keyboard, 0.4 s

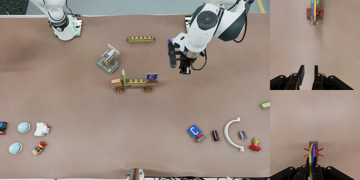R -968 801 531, 2 100 -1, -100 2 4, 9. L 237 778 407, 1 100 0, -3 0 100, 24. Camera 1038, -2 94 35, 100 2 0

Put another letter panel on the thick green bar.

R> d4 r47 q1 x9 L> d23 f20 x1
